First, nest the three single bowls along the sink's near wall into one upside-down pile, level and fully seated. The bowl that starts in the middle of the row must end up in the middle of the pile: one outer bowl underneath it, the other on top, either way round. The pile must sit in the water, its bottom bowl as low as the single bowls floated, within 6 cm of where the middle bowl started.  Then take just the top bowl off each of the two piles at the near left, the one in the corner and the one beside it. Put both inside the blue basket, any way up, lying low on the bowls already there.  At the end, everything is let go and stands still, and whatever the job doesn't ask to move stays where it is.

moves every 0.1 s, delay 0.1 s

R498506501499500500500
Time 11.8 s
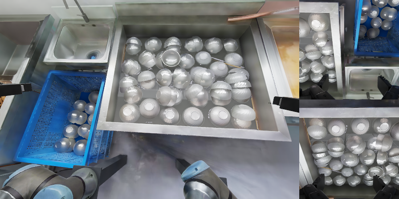C572 R589581273504589546400500509087 L392580288503587548400500506087

R497512502498500500500
R493526505495500500500
R490536507494500501500
R485552510491499501500
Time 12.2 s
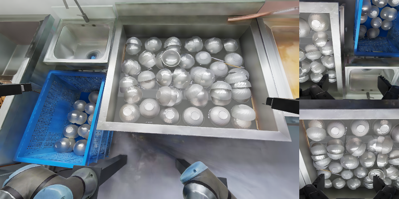C572 R586589275504591541400500509087 L392580288503587548400500506087

R483560512490499501500
R480569513488499501500
R480571514487500502500
R479574514487499502500
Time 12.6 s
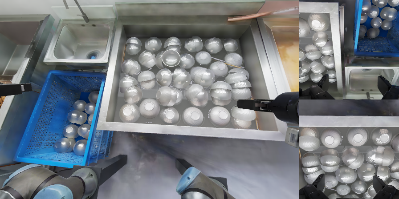C572 R579612279503596529400500508087 L392580288503587548400500506087

R479574514487499502500
R479574513487499501500
R480573513487500501500
R483574512487499501500
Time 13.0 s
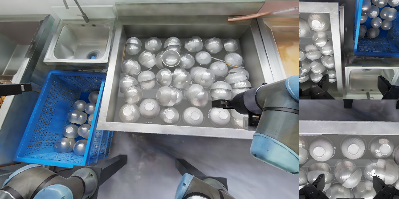C572 R572639284501599512400500507087 L392580288503587548400500506087

R485576510487499502500
R488577507491499501500
R489577506495500500500
R493574504
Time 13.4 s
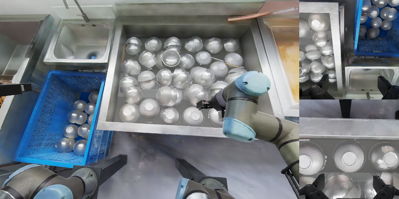C572 R567666287500600501400500506087 L392580288503587548400500506087

R495571503
R498561501
R499553500
R500536500
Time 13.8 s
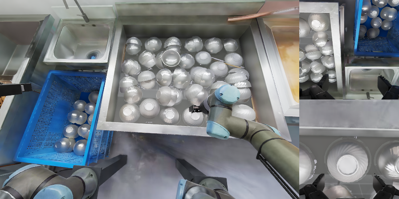C572 R566689288500600500400500506087 L392580288503587548400500506087

R500526499
R500511500
R500505500
hold
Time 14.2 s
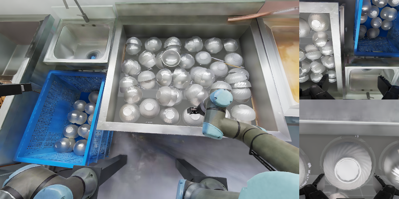C572 R565695287500600500400500506087 L392580288503587548400500506087

hold
R501504500500500500490
R501508500500500500490
R501518499500500500490
R500524497
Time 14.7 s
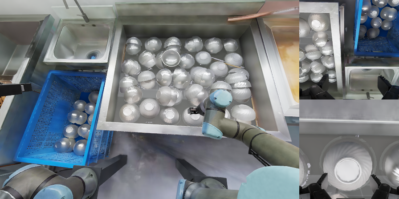C572 R566698288500600500400500506077 L392580288503587548400500506087

R500523497500500500495
R500518498500500500495
R501511499500500500495
R501509499
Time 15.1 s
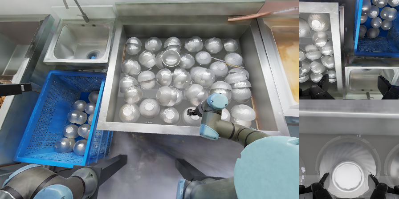C572 R566705287500600500400500506072 L392580288503587548400500506087

R501505499
R500503499
R500502499500500500492
R500501500500500500492
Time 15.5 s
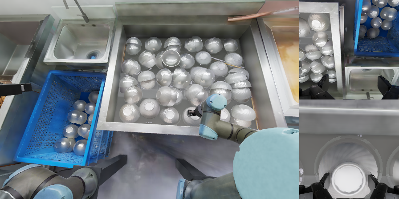C572 R566706287500600500400500506069 L392580288503587548400500506087

R500501500500500500487
R500500500500500501495
R500500500500500501490
R500499500499500500490
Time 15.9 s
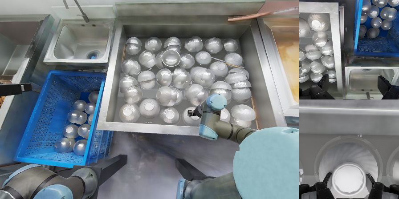C572 R566706287500600500400500506064 L392580288503587548400500506087

R500498500499500500476
R500497500500500500476
R500491500501500500460
R500485499500500500460
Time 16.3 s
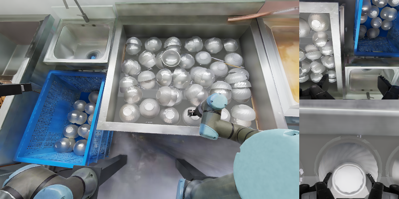C572 R566705287500600500400500506064 L392580288503587548400500506087

R499468498500500500460
R498455498
R487453500
R475461501
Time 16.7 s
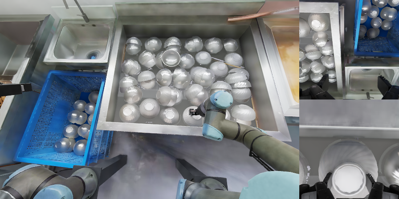C572 R565692286500600500400500506064 L392580288503587548400500506087

R472478502
R477488502
R489497502
R495498501
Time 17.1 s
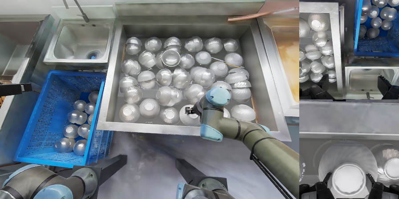C572 R556686286500600500400500506064 L392580288503587548400500506087

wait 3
R494500501
R487500501
R469501502500501500490
R456501502500502500490
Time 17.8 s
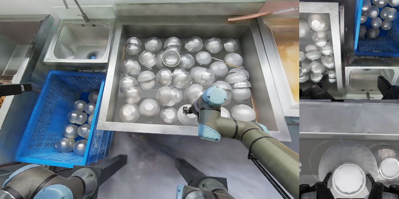C572 R551686286500600500400500506064 L392580288503587548400500506087

R442502503500503500490
R439501503
R449508502
R463514501499501500490
